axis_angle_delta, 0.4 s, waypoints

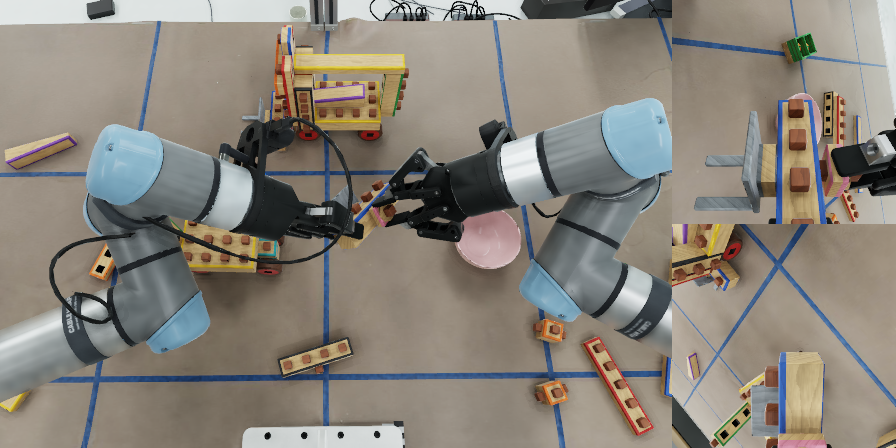R 417 -98 236, 2 75 -66, -65 -49 -58, 31. L 389 -42 228, -1 -76 -66, -17 -64 75, 32. Camera 186 -21 805, 35 -1 -94, -2 -100 0

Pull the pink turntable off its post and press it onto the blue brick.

right position: 0.1 0.5 -0.7; rotation: 0.68 0.07 0.73 0.8; gripper: 0.0
left position: 0.0 0.0 0.0; rotation: -0.81 0.09 0.57 0.1; gripper: 0.0
